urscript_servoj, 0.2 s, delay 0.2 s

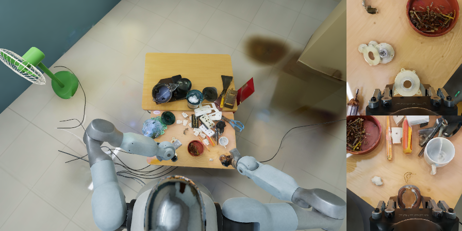R joints -35 11 -45 112 67 -30 12, 297 -314 28, 26 17 -95, 54 -84 0, 47. L joints -16 -66 94 -104 -113 31 -44, 307 22 20, 9 -11 -99, -77 -63 0, 51. Camera 76 6 1354, 36 2 -93, 4 -100 0
servoj([-0.6054, 0.1955, -0.7826, 1.9500, 1.1615, -0.5159, 0.2019]) # right
rq_move(140) # right
servoj([-0.2812, -1.1488, 1.6389, -1.8229, -1.9803, 0.5462, -0.7626]) # left
rq_move(130) # left

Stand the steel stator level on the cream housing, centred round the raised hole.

servoj([-0.5436, 0.1147, -0.7452, 2.0757, 1.1020, -0.5966, 0.0715]) # right
rq_move(169) # right
servoj([-0.3365, -1.1829, 1.7020, -1.8277, -2.0157, 0.4949, -0.7400]) # left
rq_move(88) # left
